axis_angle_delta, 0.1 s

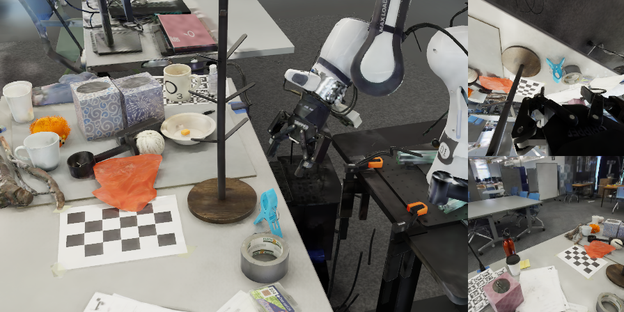R 433 -33 166, 52 20 -83, -39 92 -2, 87. Camera 810 973 898, -21 -81 -55, -97 26 0

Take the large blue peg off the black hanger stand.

done
